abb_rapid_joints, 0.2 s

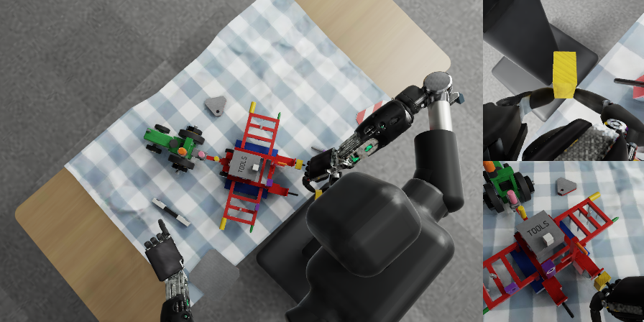R joints -66 -68 69 -130 -14 41 22, 147 -60 92, -47 37 -80, 75 64 -15, 16, tips 17 30 144, 0 73 138, -2 40 81, -17 39 79, -33 39 78. L joints -76 91 -91 -99 -2 20 42, 382 325 144, 64 -29 -71, 56 -45 69, 45, tips 7 19 147, 22 86 138, 14 40 79, 28 40 75, 44 41 72. Camera 292 112 1104, 7 -7 -99, -70 -72 0
T_ROB_R: MoveAbsJ [-65.7,-68.5,68.6,-130.1,-13.6,41.3,22.2], vmax, fine, tool0;
T_ROB_R: g_MoveTo 16.2;
T_ROB_R: Set_thumb [17.4,29.9,143.9];
T_ROB_R: Set_index [0.0,72.7,137.7];
T_ROB_R: Set_middle [-2.1,39.9,81.3];
T_ROB_R: Set_ring [-16.7,38.9,79.2];
T_ROB_R: Set_little [-33.1,39.4,78.4];
T_ROB_L: MoveAbsJ [-76.3,90.6,-90.7,-98.7,-1.7,19.5,41.9], vmax, fine, tool0;
T_ROB_L: g_MoveTo 44.7;
T_ROB_L: Set_thumb [6.6,18.6,147.0];
T_ROB_L: Set_index [21.6,85.9,137.7];
T_ROB_L: Set_middle [13.7,40.4,79.0];
T_ROB_L: Set_ring [28.0,39.8,75.2];
T_ROB_L: Set_little [44.2,40.5,72.0];

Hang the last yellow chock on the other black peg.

T_ROB_R: MoveAbsJ [-68.0,-65.8,70.5,-130.5,-10.9,47.7,22.3], vmax, fine, tool0;
T_ROB_R: g_MoveTo 0.0;
T_ROB_R: Set_thumb [17.4,29.8,143.9];
T_ROB_R: Set_index [0.0,72.6,137.7];
T_ROB_L: g_MoveTo 47.8;
T_ROB_L: Set_thumb [6.5,19.2,147.0];
T_ROB_L: Set_index [21.5,85.5,137.6];
